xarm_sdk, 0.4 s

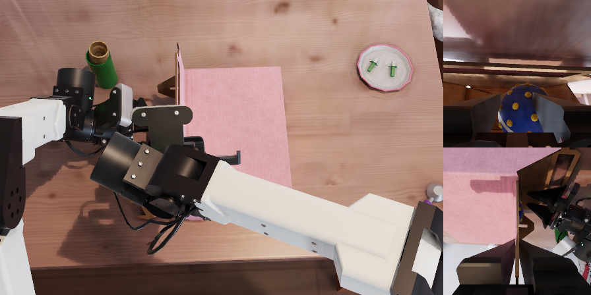R 299 74 175, 64 -4 -77, 0 100 -5, 3. L 378 105 29, 2 -88 -47, 100 4 -3, 42. Camera -2 29 885, 39 -2 -92, -4 -100 0
right.set_servo_cartesian([298.6, 74.1, 174.7, -176.4, 39.9, -177.9])
right.set_gripper_position(26)
left.set_servo_cartesian([378.3, 104.7, 28.8, -176.1, 61.7, 95.8])
left.set_gripper_position(404)

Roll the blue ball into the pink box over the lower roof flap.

right.set_gripper_position(0)
left.set_servo_cartesian([377.5, 108.6, 24.4, -178.0, 61.7, 94.0])
left.set_gripper_position(403)
